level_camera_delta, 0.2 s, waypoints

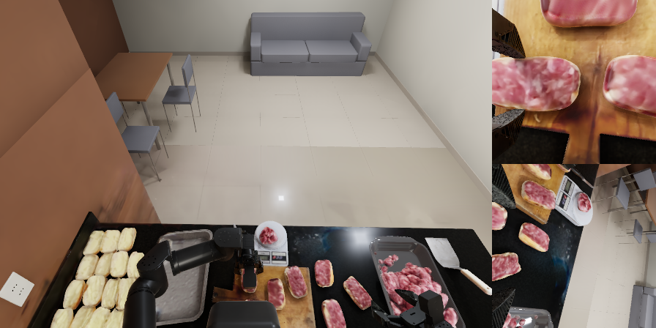R 435 916 294, -28 59 76, 94 1 34, 95. L -1 1146 453, 0 100 0, -100 0 -3, 64. Camera 1188, -1 71 70, 100 1 0

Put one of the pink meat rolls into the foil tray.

L499495501500500500495
